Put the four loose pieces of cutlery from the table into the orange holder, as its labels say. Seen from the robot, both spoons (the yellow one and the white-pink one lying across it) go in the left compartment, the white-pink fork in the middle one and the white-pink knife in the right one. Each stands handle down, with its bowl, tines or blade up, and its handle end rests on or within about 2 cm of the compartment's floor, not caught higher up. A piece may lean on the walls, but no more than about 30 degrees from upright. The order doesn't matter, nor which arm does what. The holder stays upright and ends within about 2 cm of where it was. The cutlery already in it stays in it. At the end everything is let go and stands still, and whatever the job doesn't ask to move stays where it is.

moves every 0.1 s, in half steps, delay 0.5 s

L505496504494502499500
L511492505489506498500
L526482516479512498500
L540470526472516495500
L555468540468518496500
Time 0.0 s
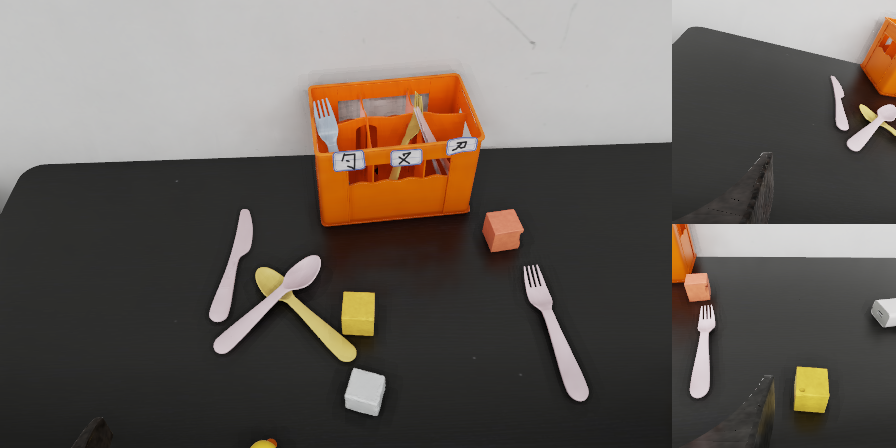C549 R586612293509539592600495492100 L438607293510535593597476499100

L566468549468518496500
L553478538476512497500
L556482539480508499495
L562488540481504501495
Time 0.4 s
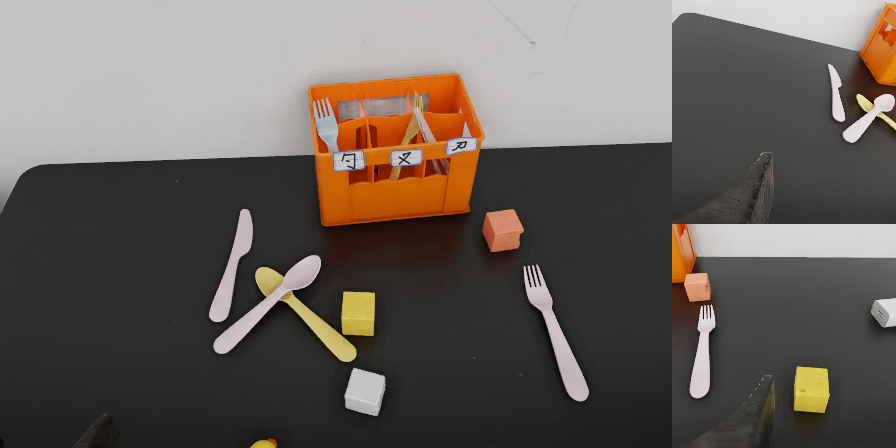C549 R586612293509539592600495492100 L440607294513543589597476497100

L563490542480504502500
L567492544482502503495
L572498540481502504495
L579500540481502504500
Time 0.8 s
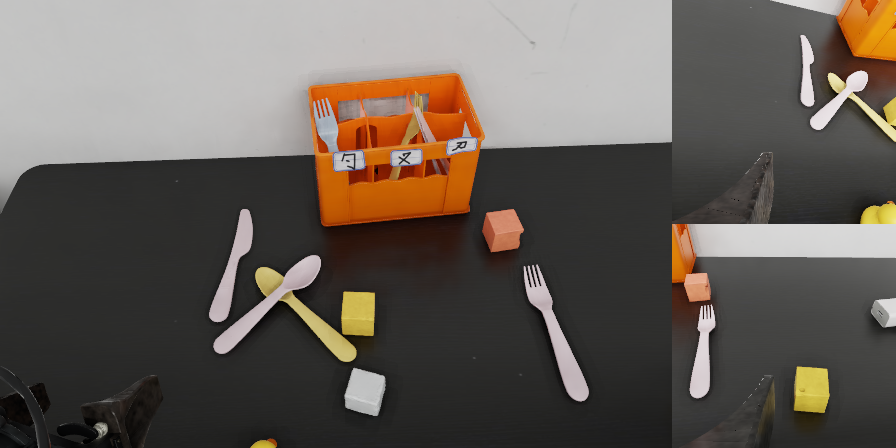C549 R586612293509539592600495492100 L449603300524558578596472491099

L554500528487500502500
L557502526490500502495
L564508526489500505495
L578506531489498505500
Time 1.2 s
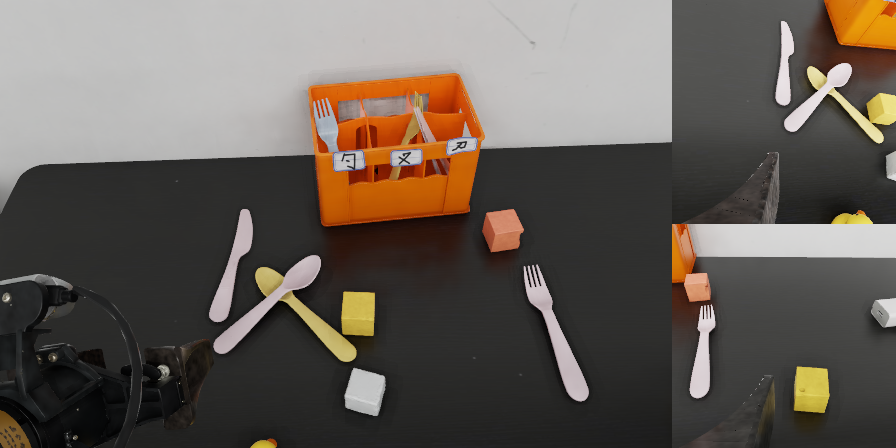C549 R586612293509539592600495492100 L460601306525566570596472492092

L556506524492498503500
L556508522493498505500
L566508522493498505500
L580512525492496506500
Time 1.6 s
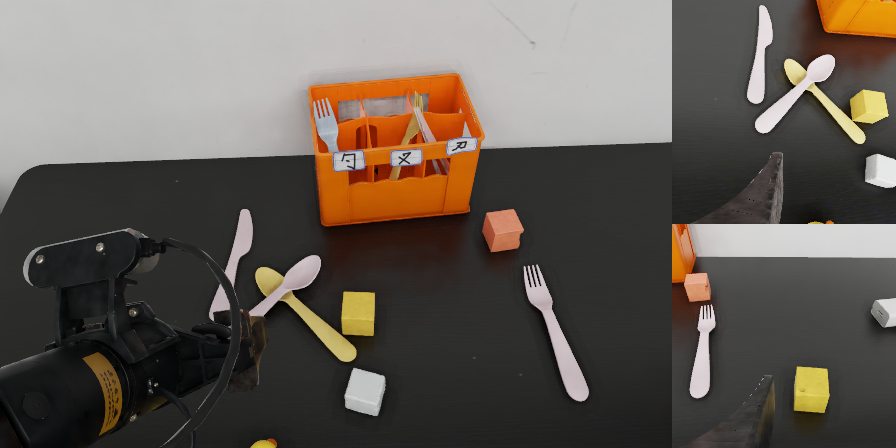C549 R586612293509539592600495492100 L470602311525572564596473493088

L559508518495496503500
L557510516496496505495
L564514519497496507495
L579516523496496508495
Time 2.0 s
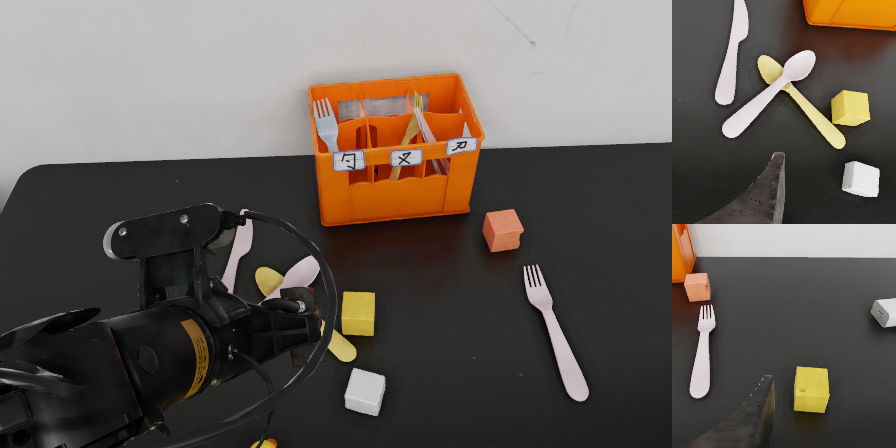C549 R586612293509539592600495492100 L479604315523576561597475495087

L557512516496496505500
L558512513498496504495
L565516513499494506500
L579520516497492507500
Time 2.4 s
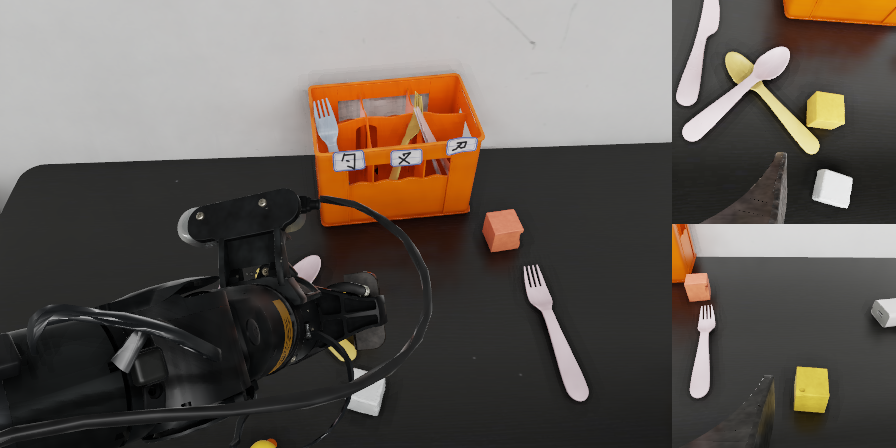C549 R586612293509539592600495492100 L492606319521579558597477497084

L557516512499494506500
L557516512499494506500
L562518513499494506500
L576522515499494506500
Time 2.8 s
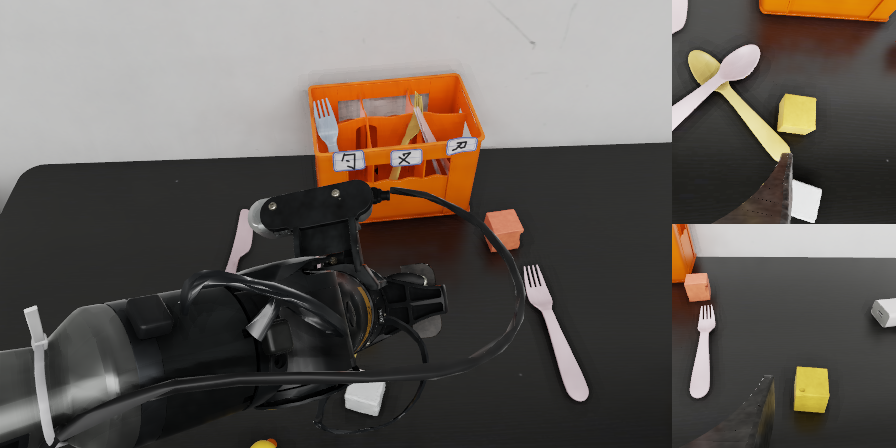C549 R586612293509539592600495492100 L503608322518580557598479499078

L556518510499494506500
L556520507499494506495
L563522510499492506495
L576528511499492506500
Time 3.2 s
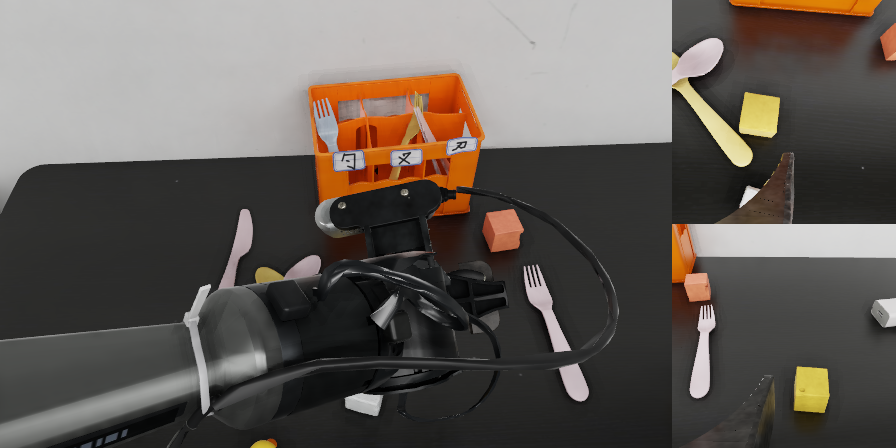C549 R586612293509539592600495492100 L514611324515581556598481502077

L580534510499492506500
L575534509499492503500
L567532509499492503500
L542520505499494503500
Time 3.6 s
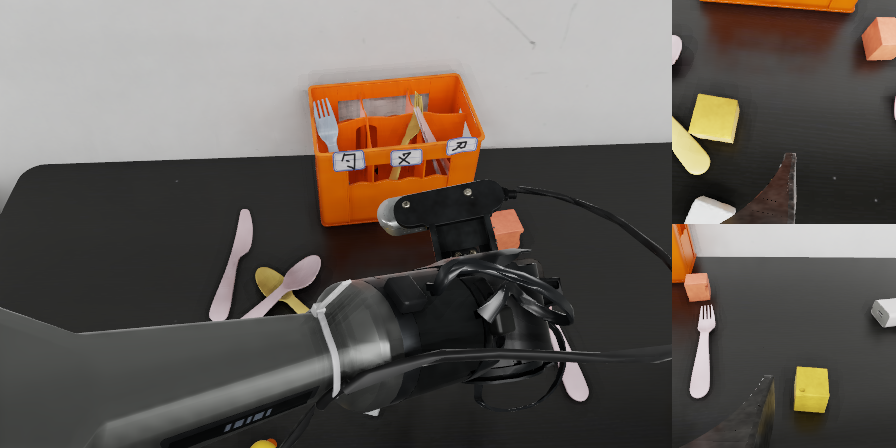C549 R586612293509539592600495492100 L525614327511581557599484504074

L533518502499496503500
L530518501499496503500
L531518503
L527518501
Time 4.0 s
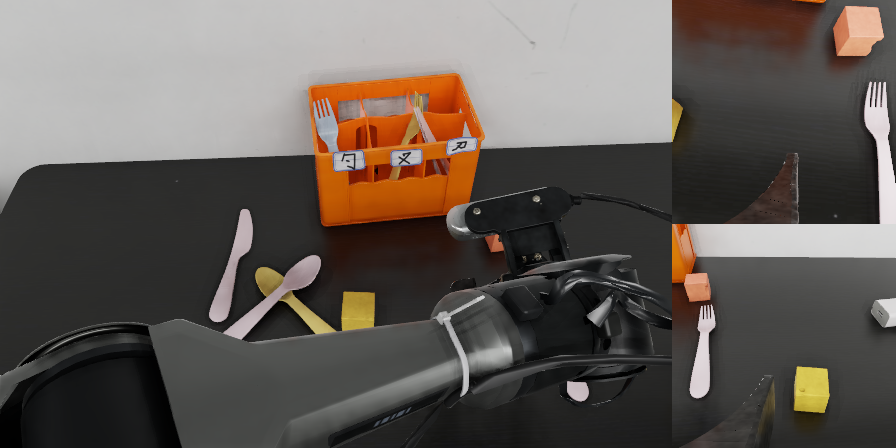C549 R586612293509539592600495492100 L538620330508581557599485507073

L520514498501498504500
L518510497
L517510496
L515510497
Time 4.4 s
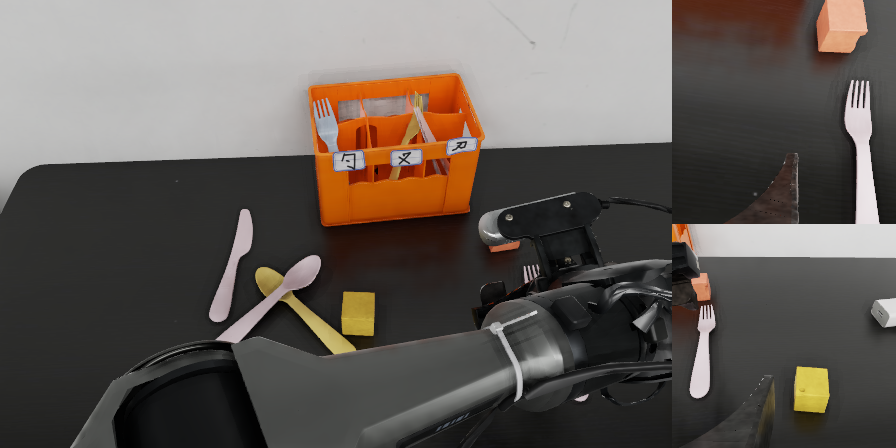C549 R586612293509539592600495492100 L544623331506581558598485510073

L515512497
L512510496
L508508494
L504504495
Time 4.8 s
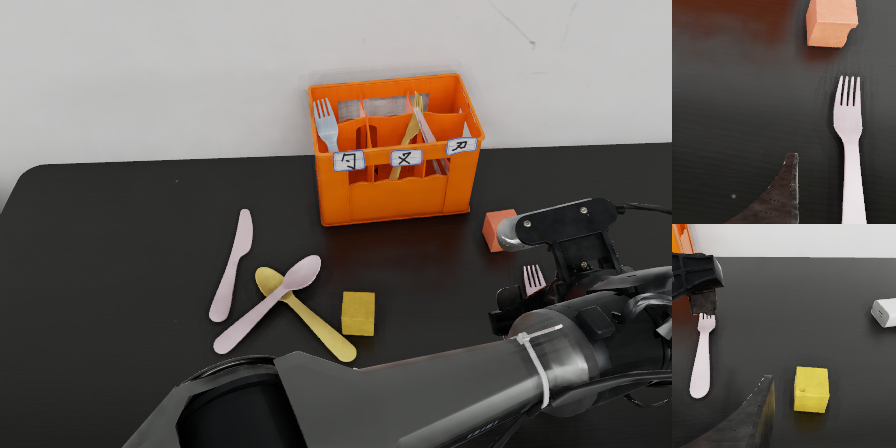C549 R586612293509539592600495492100 L548625332505581558598486512073

L501502494
L501500494
L501500494
L501500494
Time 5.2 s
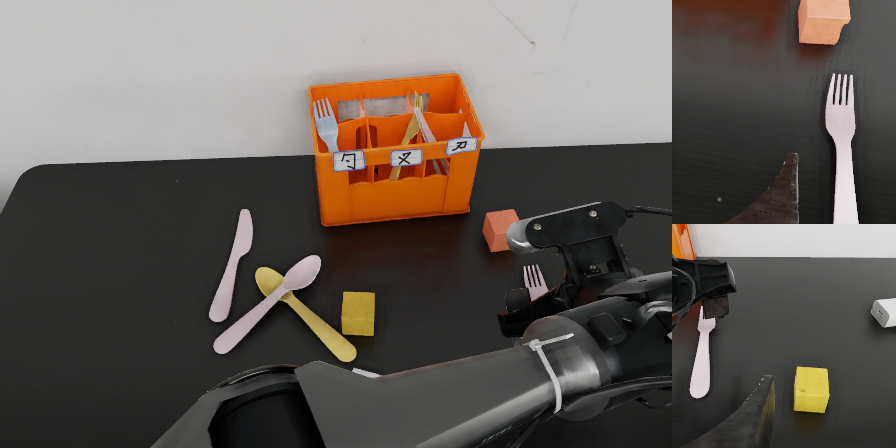C549 R586612293509539592600495492100 L550627333505581558598486512073

L501502494
L502502496
L501502497
hold
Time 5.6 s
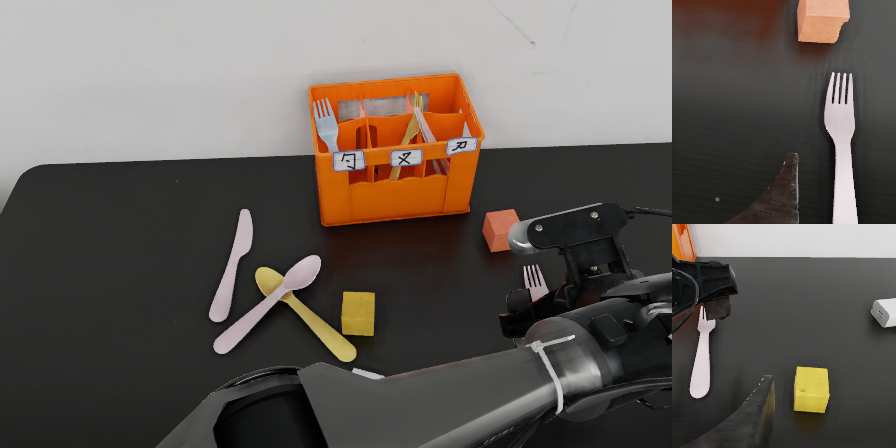C549 R586612293509539592600495492100 L550627333505581558598486512073

hold
hold
L501504509500498500495
L503508518500498500495
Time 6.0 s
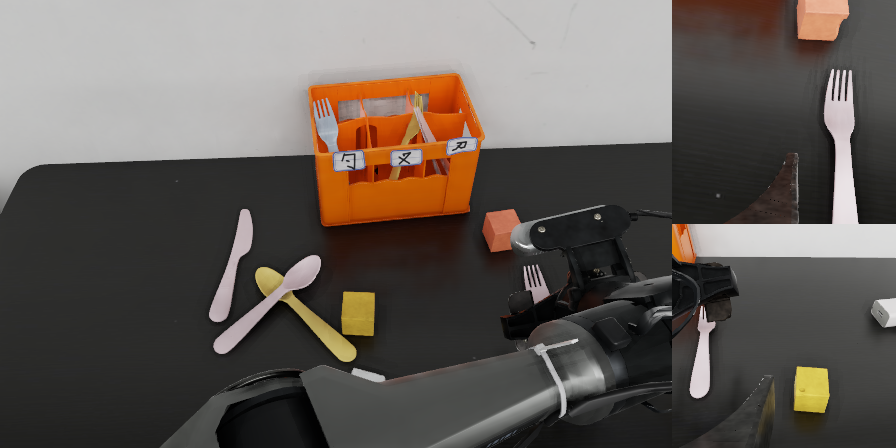C549 R586612293509539592600495492100 L550627332504581558599487511073

L502518535500498500492
L499526552500496500492
L495530559500496500492
L490530556501496502492
L492522542501498502492
L494520531500498500492
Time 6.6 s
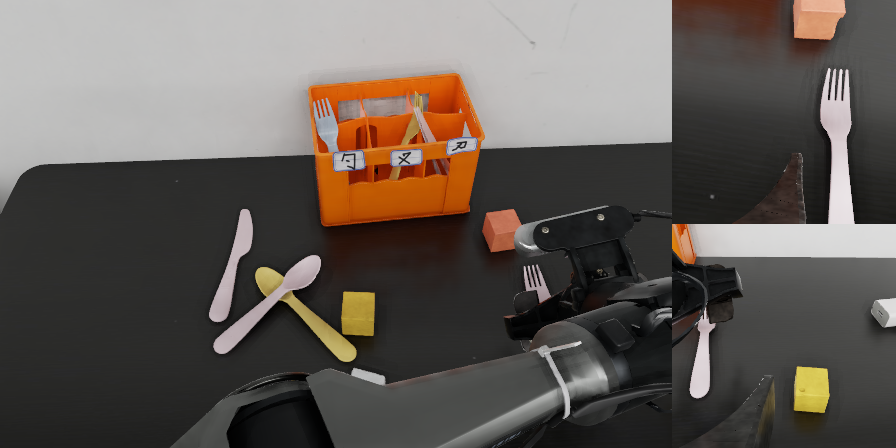C549 R586612293509539592600495492100 L552628333504581558599487511067

L498518521500500500492
L499516516500500500492
L497516514500498500493
L497514514500498500495
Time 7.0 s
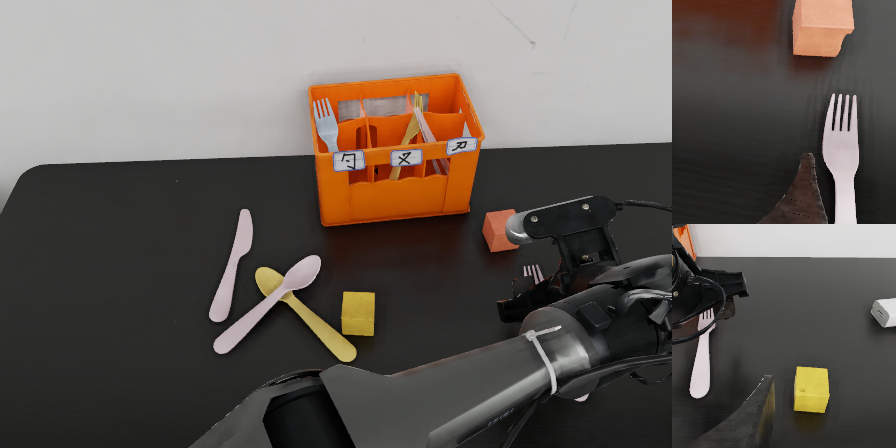C549 R586612293509539592600495492100 L551633341503581558598487513055

L496514512
L495510511
L495510511
L496510512
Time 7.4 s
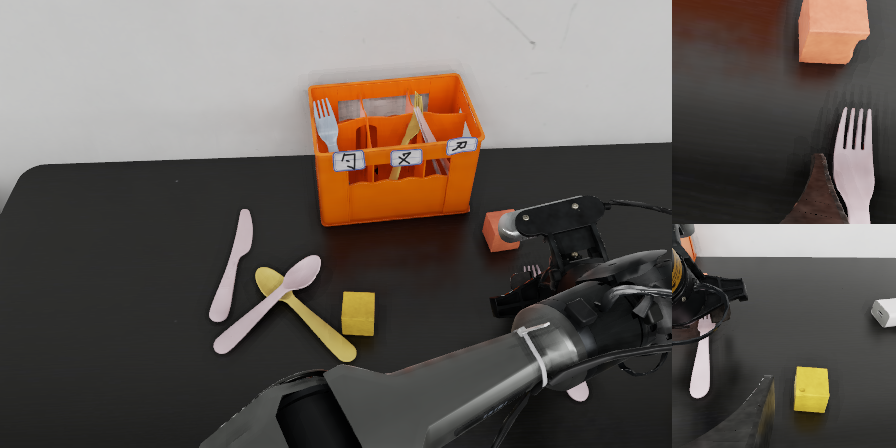C549 R586612293509539592600495492100 L551636343502581558598488513044

L495506511
L497504509
L496506508500500500495
L496506508500500500495
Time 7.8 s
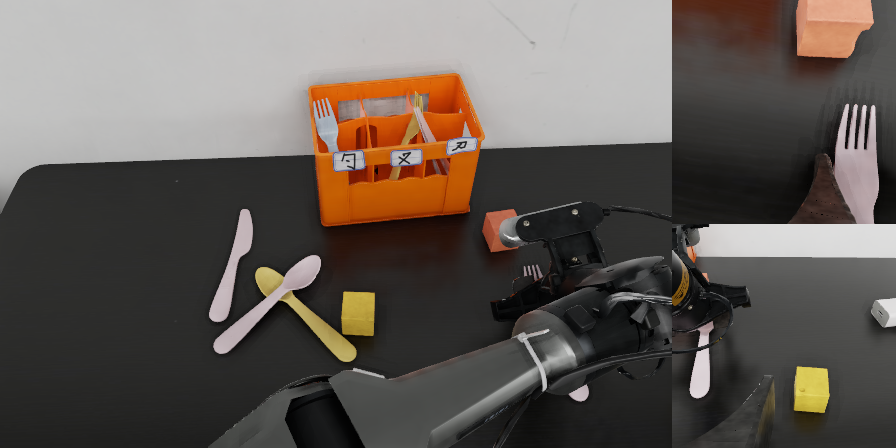C549 R586612293509539592600495492100 L551639344502581558598488513041

L495504506500500500492
L495504506500500500492
L496504505499500498492
L498504504499500498492
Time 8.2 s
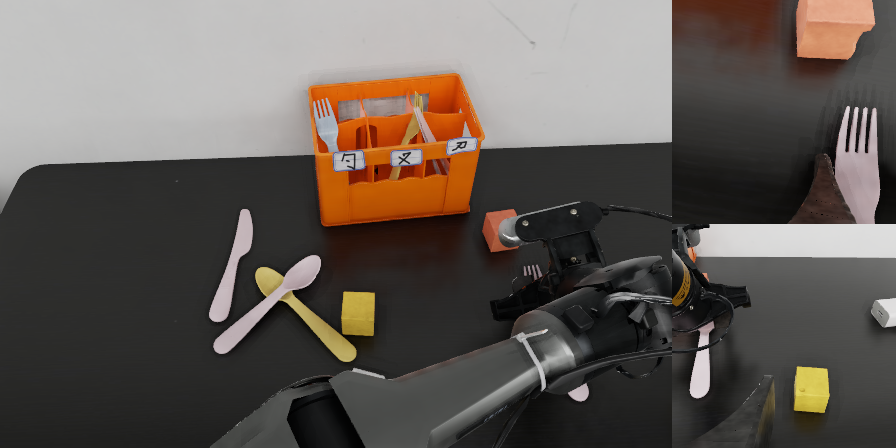C549 R586612293509539592600495492100 L552639344502581558598488513040

L499504503500500500492
L500502500500500500492
L499502498500498500492
L499502498500498500495
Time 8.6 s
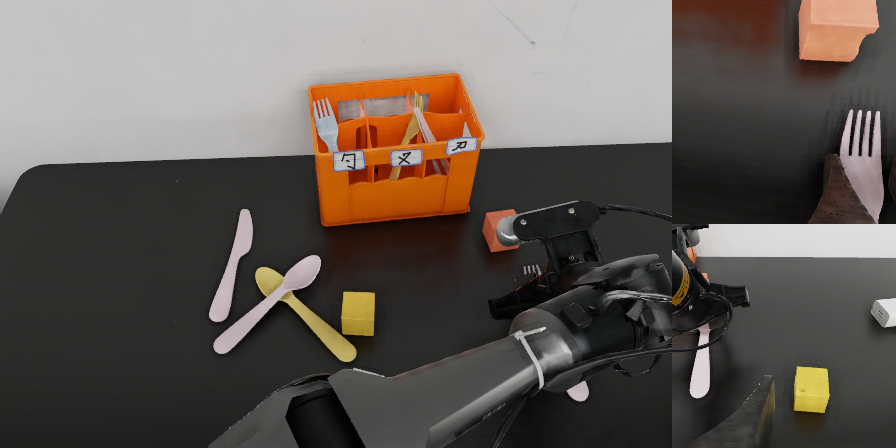C549 R586612293509539592600495492100 L551639345502581558598488513029

L499502498500500500506
hold
hold
hold
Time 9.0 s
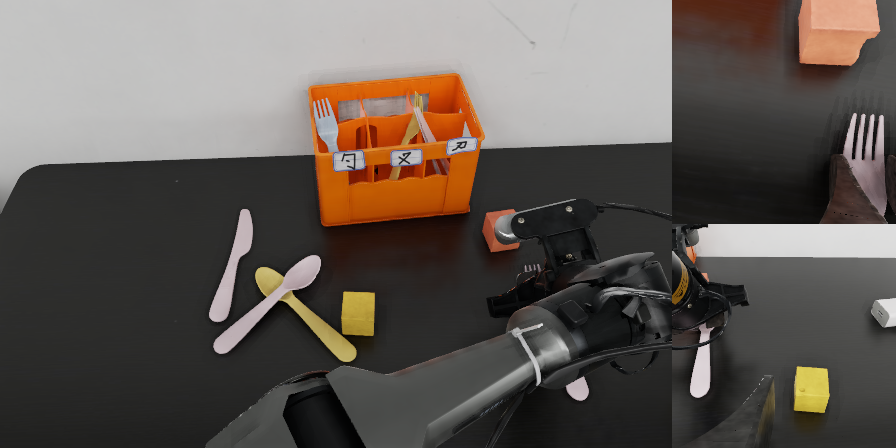C549 R586612293509539592600495492100 L551639345503581558598488513024

hold
L499502496
L500500490
L501500473
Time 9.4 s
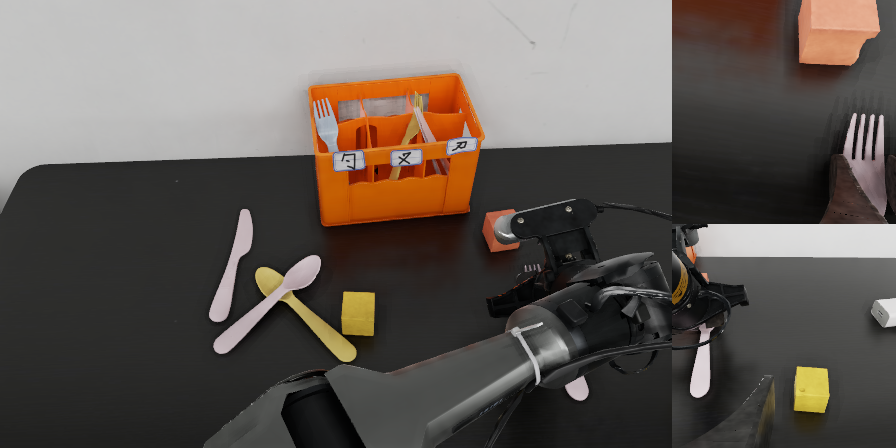C549 R586612293509539592600495492100 L551639345503581558598487512024

L501500456
L504500436
L508500424
L511500417
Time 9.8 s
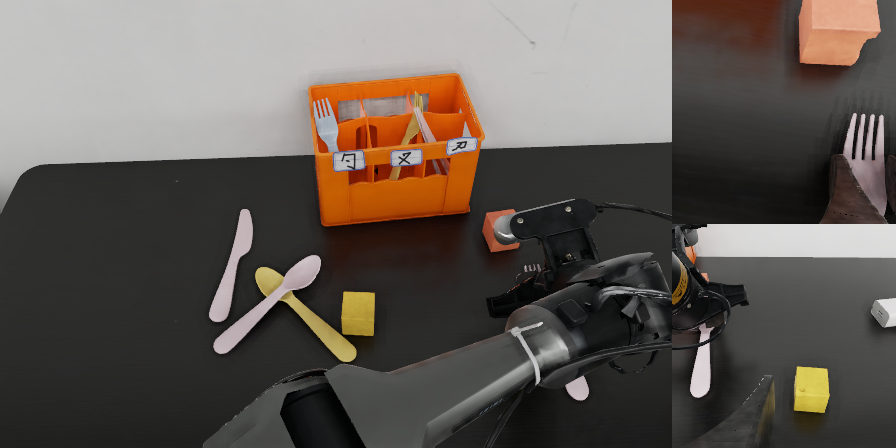C549 R586612293509539592600495492100 L551639345503581558598487513024

L511500417
L510500420
L510500423
L508500445
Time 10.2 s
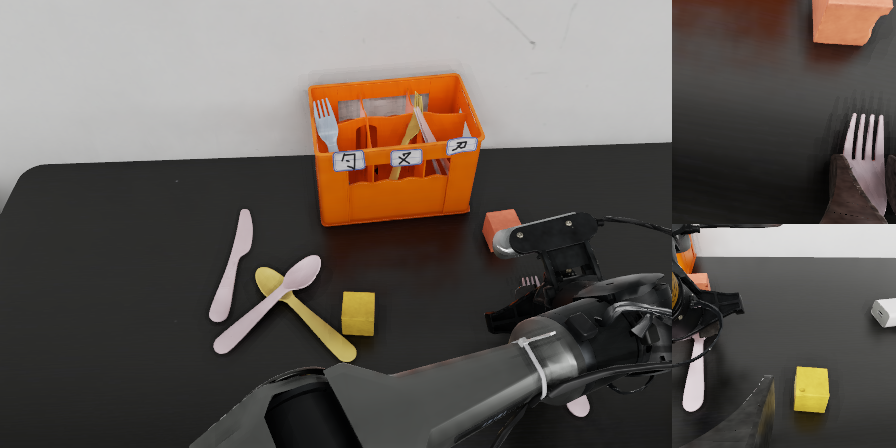C549 R586612293509539592600495492100 L549639340501581559598488514024

L508500458
L508500465
L506500474
L508500480
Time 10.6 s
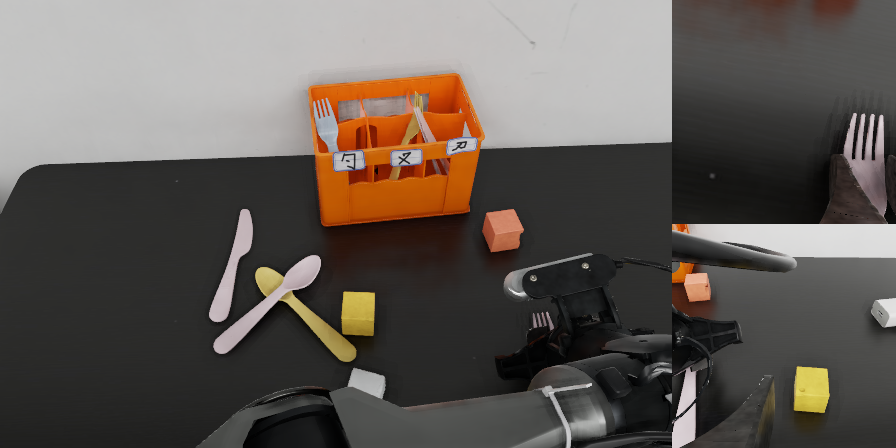C549 R586612293509539592600495492100 L550639327501581559598488514024

L507500485497502499517
L506500488497502499517
L505500489497502499510
L503502491
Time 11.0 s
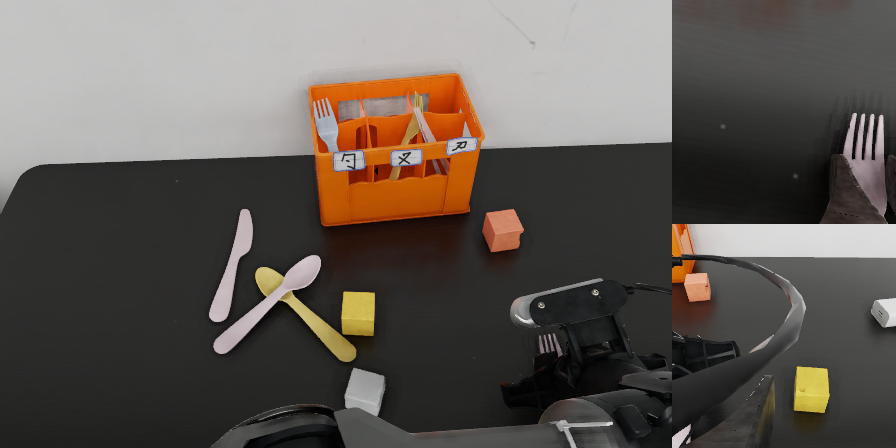C549 R586612293509539592600495492100 L550639322501581559598488514024

L503500491
L502500492
L498504497493500500500
L494506502486498500500
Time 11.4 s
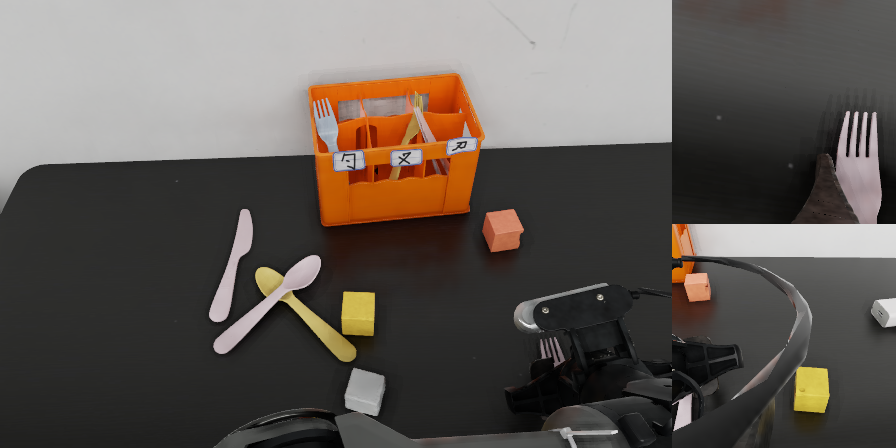C549 R586612293509539592600495492100 L551639321503581559598487513039

L490508510474498501500
L485512517463496499500
L486510519459500497500
L488508521457504494500
L493504522457508491500
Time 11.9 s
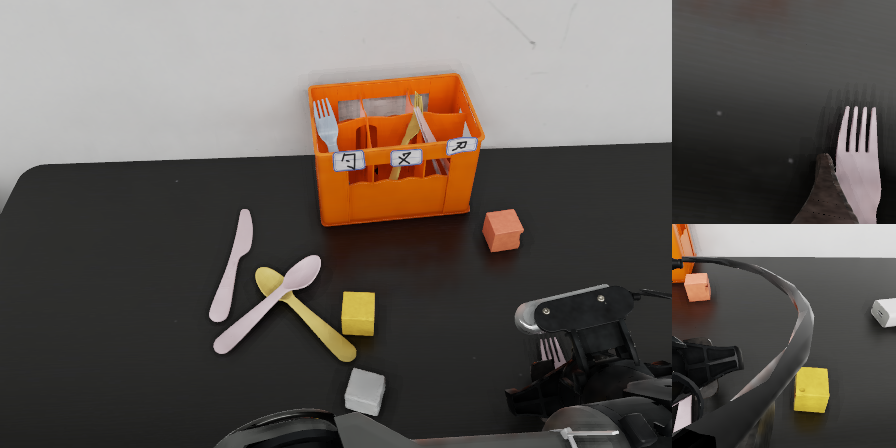C549 R586612293509539592600495492100 L551639320503581558598487513040

L497498524460512489500
L499502523469512487500
L502504520479510488500
L500508517490506492500
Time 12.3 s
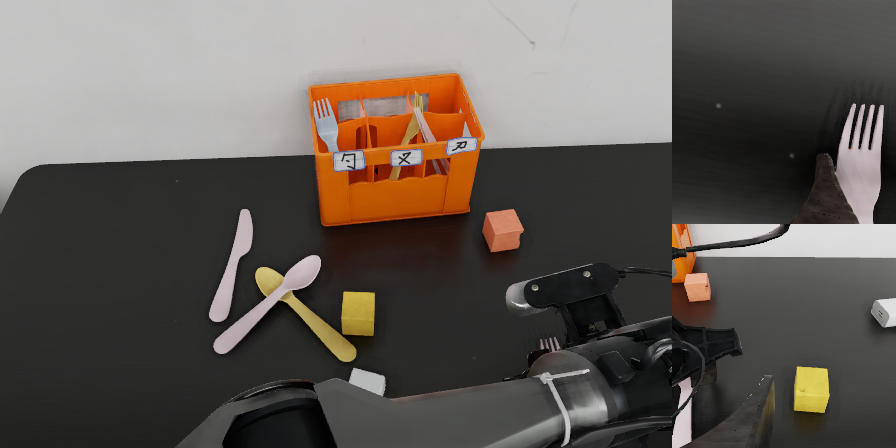C549 R586612293509539592600495492100 L551640320505592540598487516040

L500514517
L495514518
L495512518
L495512518504500502495
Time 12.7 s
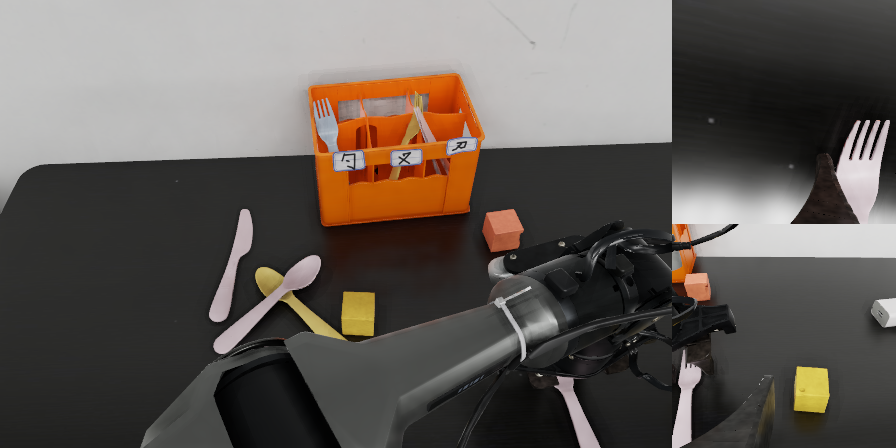C549 R586612293509539592600495492100 L551640321513598517598484514040

L497512517503500501495
L495512518503500501492
L496512519503500501492
L497510514503500501492
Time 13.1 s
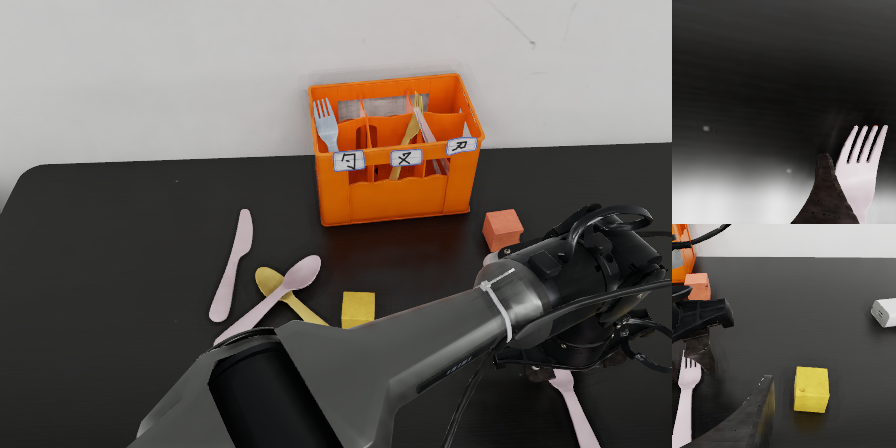C549 R586612293509539592600495492100 L551640321516598513598482513040

L500510510503500501492
L497510507501500502492
L498510504501500502492
L498508504501500502495
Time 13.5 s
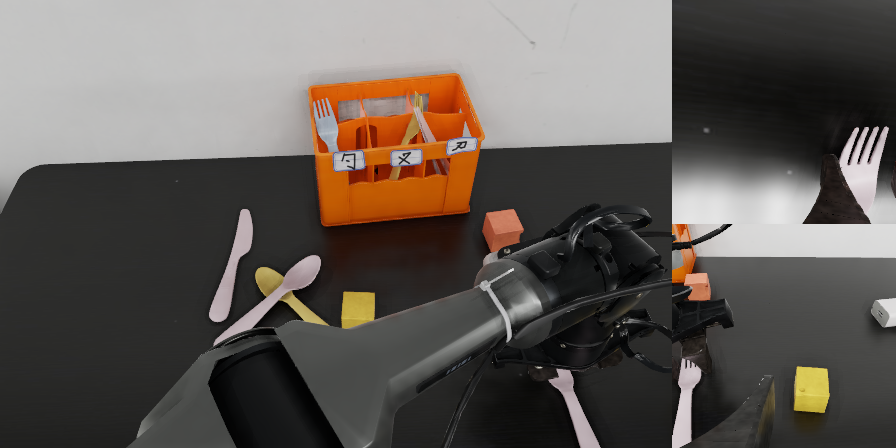C549 R586612293509539592600495492100 L551640322516598513598482513031

L497508502501500502495
L497508502501500502506
L497508502
L497508502
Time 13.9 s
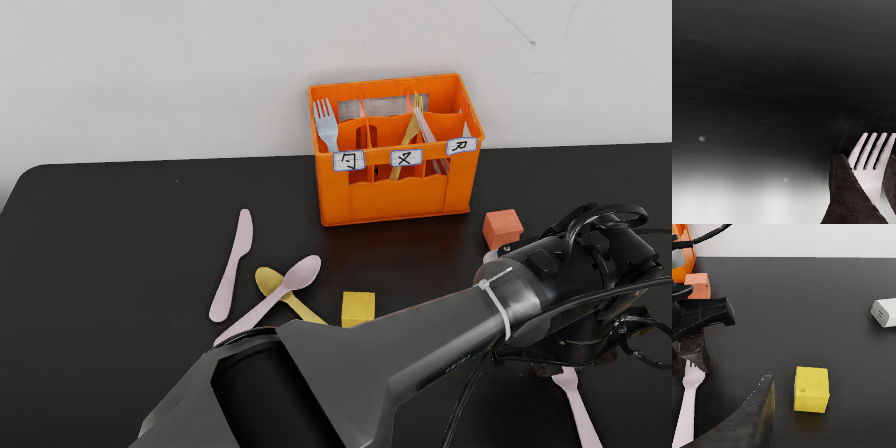C549 R586612293509539592600495492100 L552640322517598514597481513024

L496508501
L496508501
L496508501
L496508501
L494508499
L494508499
L494508499
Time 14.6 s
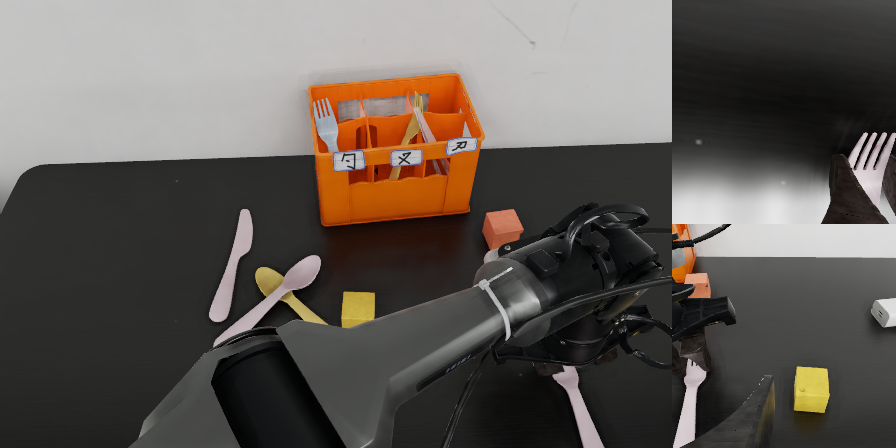C549 R586612293509539592600495492100 L552640323517597515597481513023

L494508499
L494508499
L494508499
L498498501
L502490503500500500500
L508466509504502495500
L515442511508502490500
L511412526515506487500
L509382540524510481500
L492354559533516477500
L478336574539520475500
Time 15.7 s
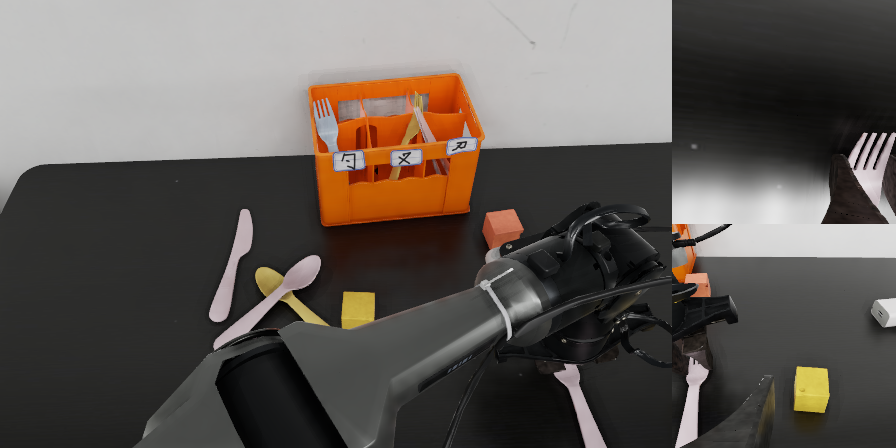C549 R586612293509539592600495492100 L552640323517597515597481512023

L482368554531514481500
L469378558530514484500
L456380562531514486500
L444370570537518484500
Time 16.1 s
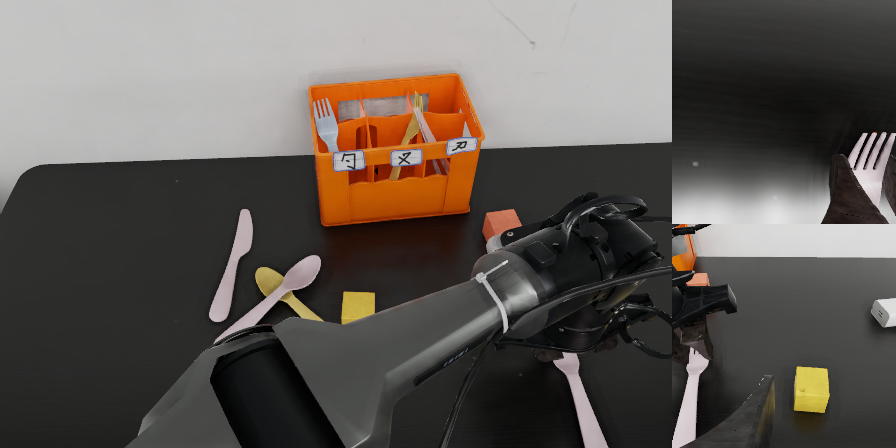C549 R586612293509539592600495492100 L552636327520596520597478507023

L434356580542518480500
L429352583545518481500
L430354578546518483500
L434358570546516483500
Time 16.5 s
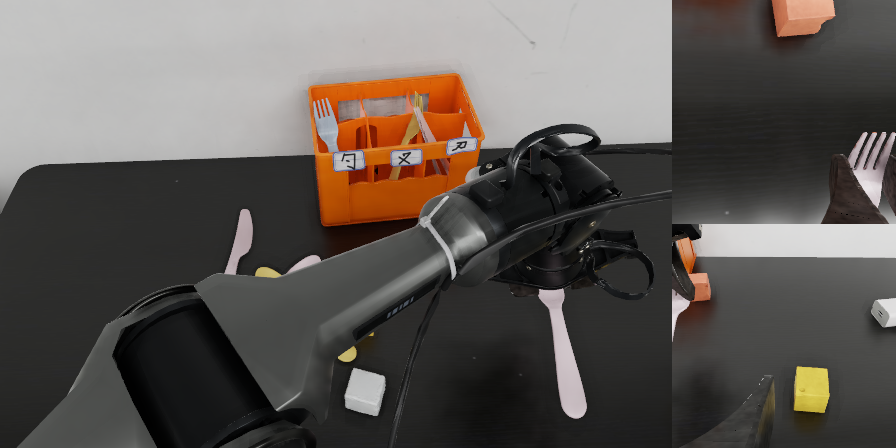C549 R586612293509539592600495492100 L547622338529590532596471496023

L438360562543514482500
L454376546537510484500
L467390533531508486500
L485414513521506488500
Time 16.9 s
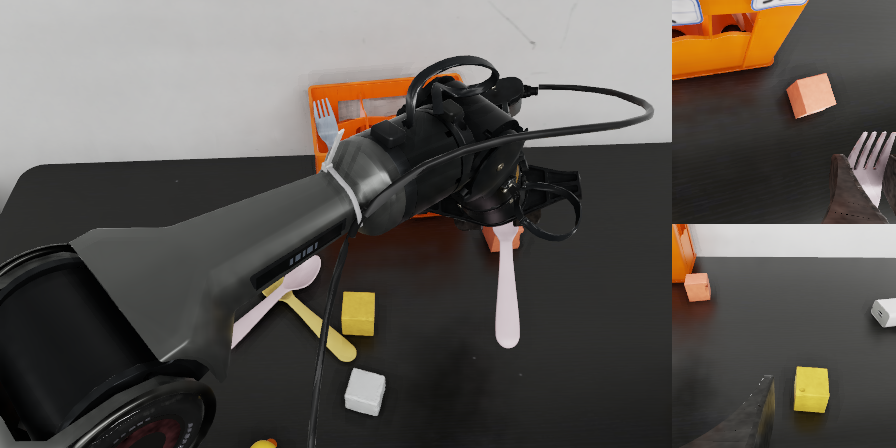C549 R586612293509539592600495492100 L536608351537581545593469480023

L497428499512504489500
L503436491508502490500
L503438491508500490500
L503438491508500490500
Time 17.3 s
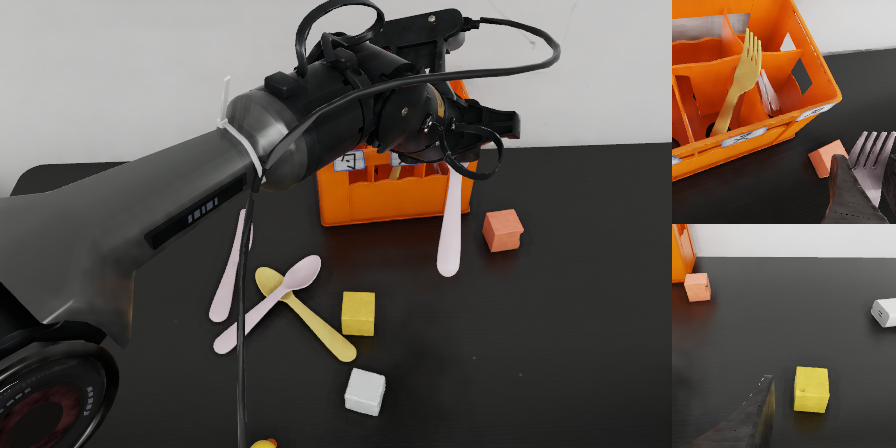C549 R586612293509539592600495492100 L525596362543570557590470468023

L503438491508500490500
L503448493506500491500
L504466495503500493500
L505484497
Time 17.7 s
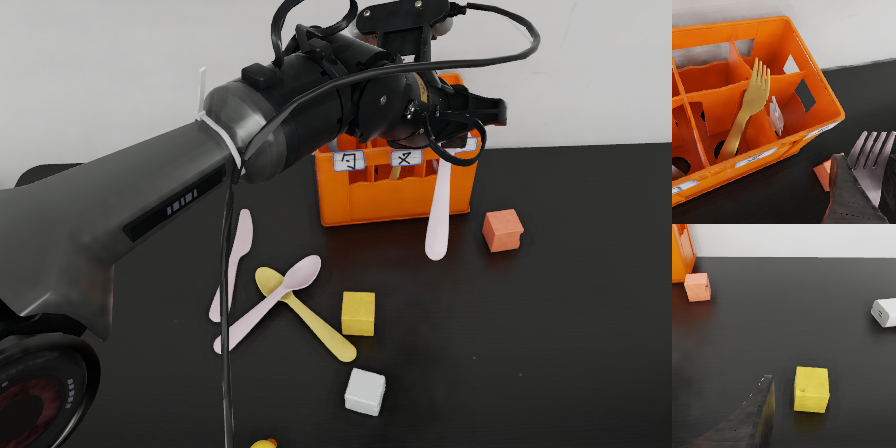C549 R586612293509539592600495492100 L524594364545567558589471465023

L503492498
L502496499
hold
hold
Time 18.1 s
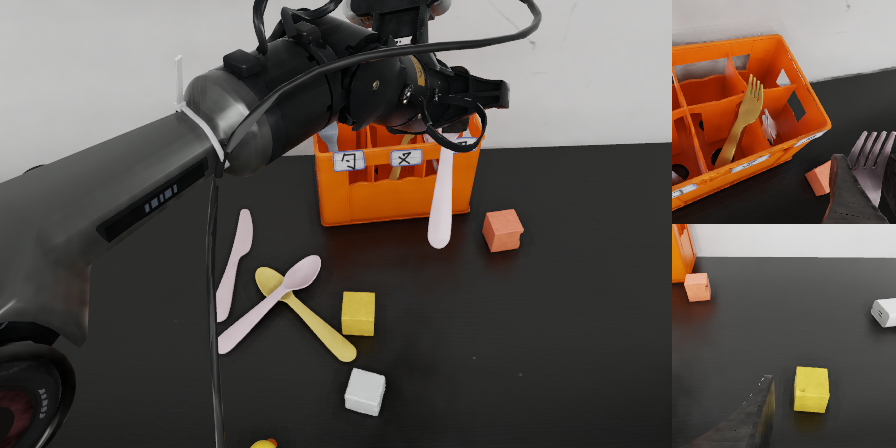C549 R586612293509539592600495492100 L523587364547564560588469464023

hold
hold
hold
L499494506507502500500
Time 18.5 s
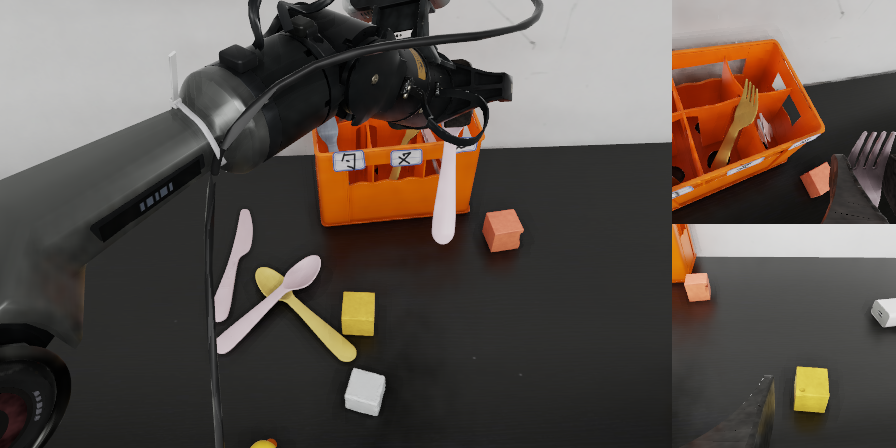C549 R586612293509539592600495492100 L524586364548563561588468464023

L496488512512502499500
L491476526526504499500
L486468536536504499500
L481462543546504500500
L475458549552504501500
L474454547553504500500
L475454544554504501500
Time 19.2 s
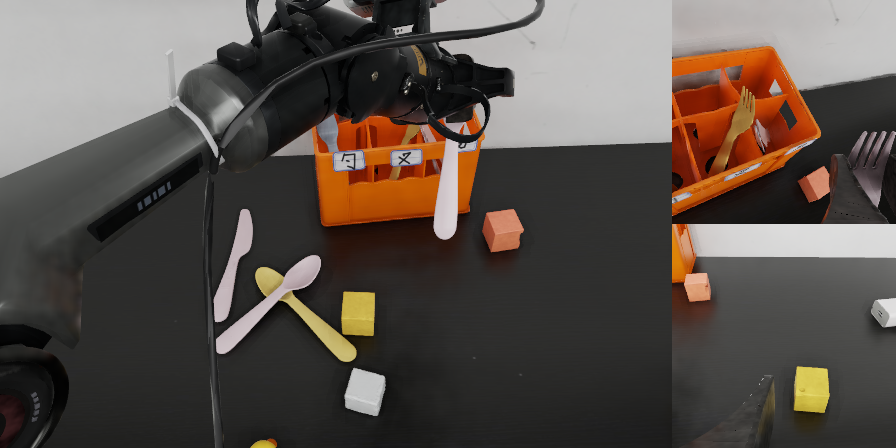C549 R586612293509539592600495492100 L524584364549561562587468462023

L476456539554504501500
L475456534554504501500
L477460530554502501500
L478464528550500499500
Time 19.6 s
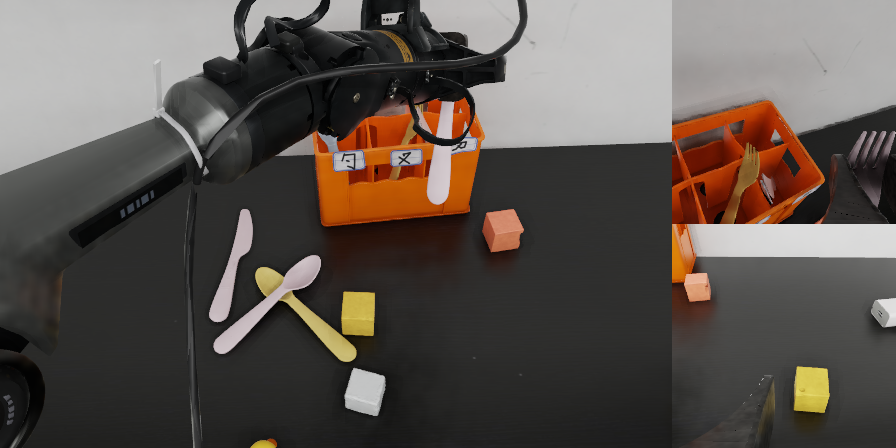C549 R586612293509539592600495492100 L523577370552544573585476454023

L480480521548500499500
L484500519545502498500
L486540512533502502500
L489570505522502504500
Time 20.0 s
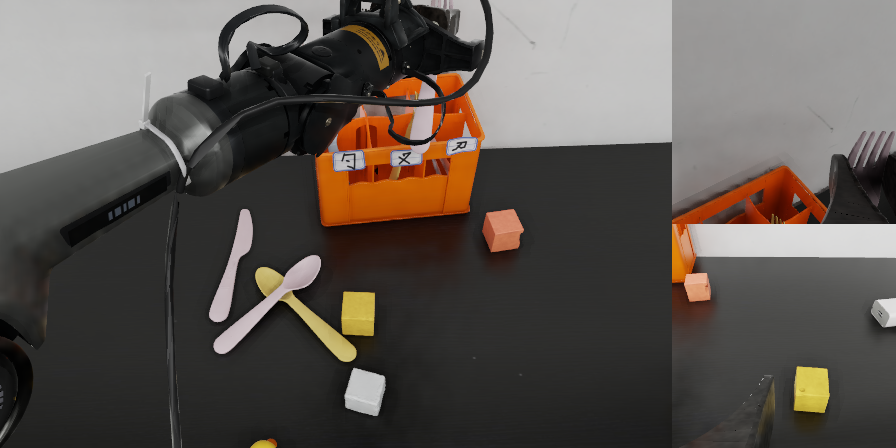C549 R586612293509539592600495492100 L520569375555521581584490446023

L493596500509502506500
L493606497500500507500
L493598497497500507500
L492600496496500508500
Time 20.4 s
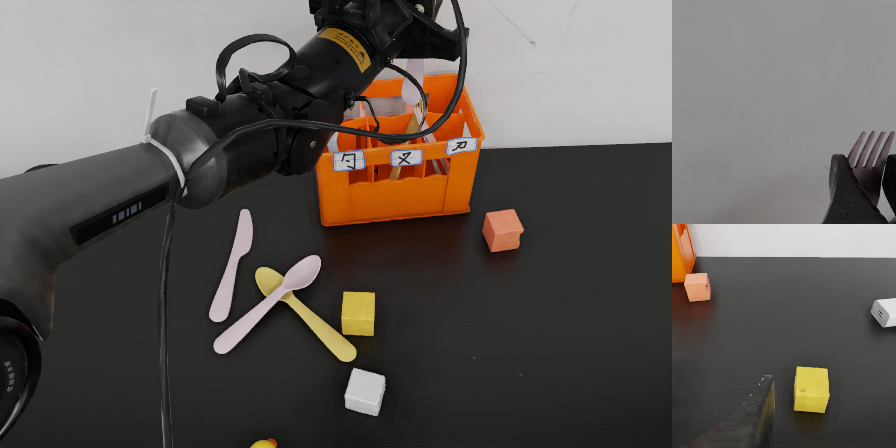C549 R586612293509539592600495492100 L517562378556496583583502444023

L492596496495498506500
L491592497495498506500
L492568498496498505500
L492558498
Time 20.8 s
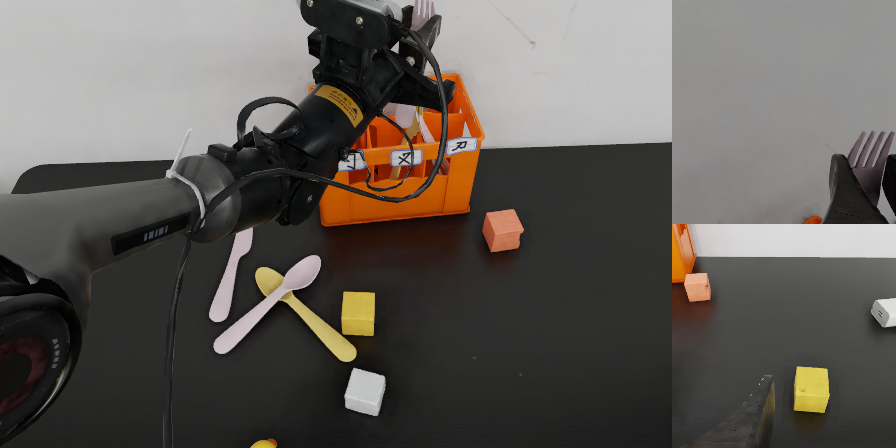C549 R586612293509539592600495492100 L517573377557492582582507444023

L492554498497500502500
L492556498
L493556497495500503500
L493550497496500505500
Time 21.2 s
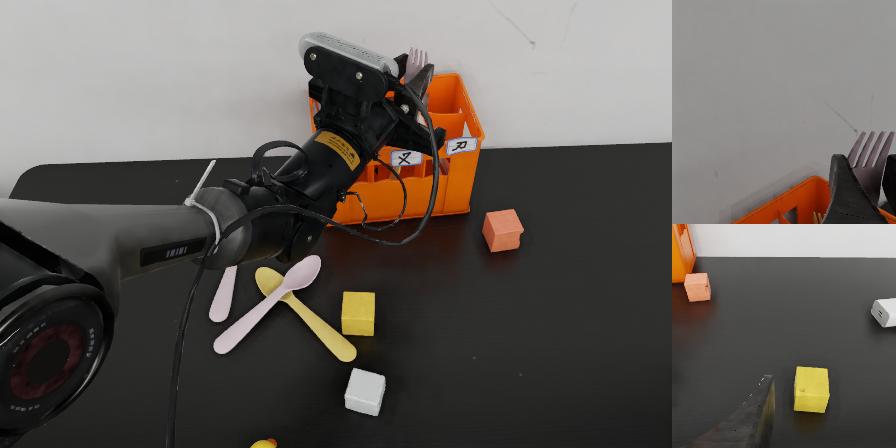C549 R586612293509539592600495492100 L516585376557495582582508444023

L492544498496498505500
L493542497
L493542497
L492544498
